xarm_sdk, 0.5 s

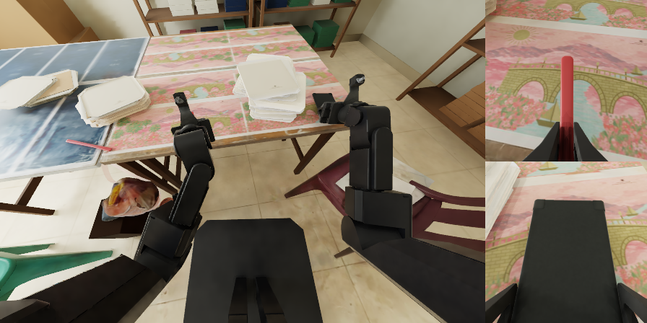R 626 -311 44, 82 0 -57, 0 -100 0, 79. L 535 180 68, 80 28 -53, 32 -95 -1, 11. Base. Camera 218 24 405, 48 0 -88, -2 -100 -1
right.set_servo_cartesian([625.6, -311.2, 44.2, -179.5, -55.5, -0.5])
right.set_gripper_position(671)
left.set_servo_cartesian([534.9, 180.0, 67.7, -178.6, -57.8, 17.4])
left.set_gripper_position(92)
base.move(0.0, 0.0, 0.0)

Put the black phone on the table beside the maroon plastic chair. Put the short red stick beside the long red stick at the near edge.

right.set_servo_cartesian([630.5, -316.9, 43.7, -179.8, -55.4, -0.7])
right.set_gripper_position(541)
left.set_servo_cartesian([525.2, 241.1, 71.5, -179.1, -57.7, 22.9])
left.set_gripper_position(0)
